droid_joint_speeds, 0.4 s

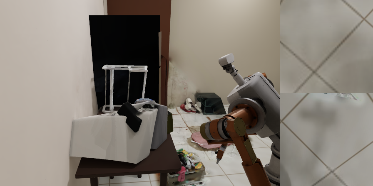R joints 114 -84 -67 -83 18 56 -11, 413 -468 -426, 14 2 -99, 1 -100 -2, 84. L joints 74 95 -93 -87 17 43 -16, 365 511 -408, 26 10 -96, -12 -98 -14, 84. Base. Camera 112 1204 779, 54 -77 -34, -82 -57 0

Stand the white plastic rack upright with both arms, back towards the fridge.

[-0.09, 0.27, 0.16, -0.22, 0.37, 0.27, -0.12, 0.00, 0.06, -0.16, -0.02, -0.27, 0.45, -0.08, 0.13, 0.00, 0.000, 0.000, 0.000]
